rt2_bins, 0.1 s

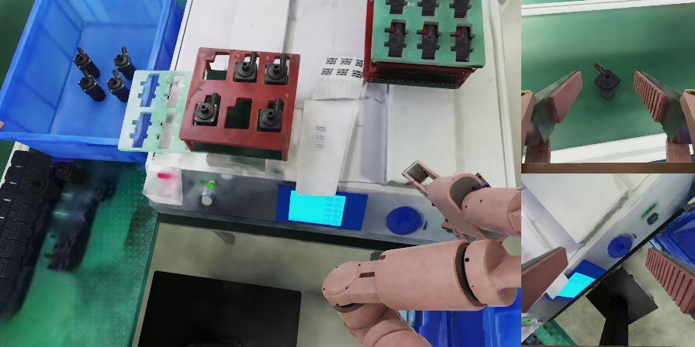R 390 -454 255, 29 -1 -96, -67 -72 -19, 81. L 467 621 123, 9 70 -71, 99 -13 0, 60. Camera 202 -239 875, 31 11 -94, 14 -99 -7

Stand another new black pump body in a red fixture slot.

0 128 128 128 128 128 128 0 128 128 128 128 128 128 64
